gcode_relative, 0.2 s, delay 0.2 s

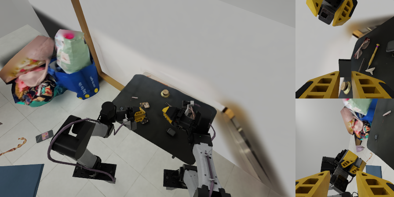R 262 -101 233, 49 85 -18, 3 -23 -97, 32. L 271 10 171, 23 -97 -6, -57 -9 -82, 13. Camera -100 -32 930, 53 3 -85, 9 -100 2

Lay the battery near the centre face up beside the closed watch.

T1 G91 G1 X-1.3 Y6.3 Z-4.5 A1.5 B1.7 C2.8 S31.2
T2 G91 G1 X-1.6 Y-1.0 Z3.0 A0.0 B-2.9 C-1.5 S7.8
